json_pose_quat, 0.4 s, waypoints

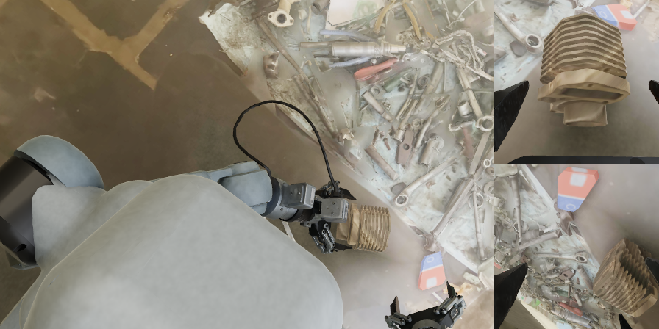R 245 -306 150, 54 18 -82, -76 52 -38, 101. L 277 -129 105, 32 -70 -64, -86 -49 10, 100. Camera 78 -5 1373, 13 10 -99, 60 -80 0
{"right": {"position": [0.245, -0.306, 0.150], "rotation": [0.292, -0.485, 0.822, -0.061], "gripper": 0.101}, "left": {"position": [0.277, -0.129, 0.105], "rotation": [0.253, 0.794, -0.434, 0.342], "gripper": 0.100}}

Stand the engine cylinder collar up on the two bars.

{"right": {"position": [0.245, -0.305, 0.150], "rotation": [0.293, -0.484, 0.822, -0.062]}, "left": {"position": [0.295, -0.166, 0.052], "rotation": [0.252, 0.794, -0.436, 0.342], "gripper": 0.101}}
